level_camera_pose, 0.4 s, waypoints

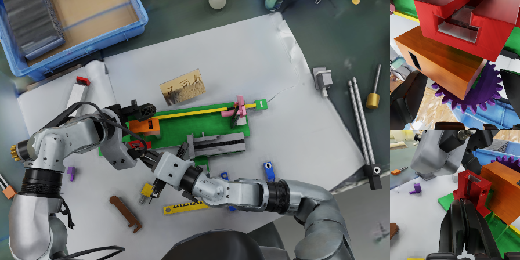R -109 727 80, -87 21 45, 45 0 89, 0. L -125 727 162, 38 84 39, -88 46 -14, 81. Camera 824, 0 98 18, 100 0 0
R473682270413521545545500589000 L469682291538584539412546486081

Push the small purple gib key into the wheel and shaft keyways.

R473682270413521544545500589000 L464671286538584540413546486082
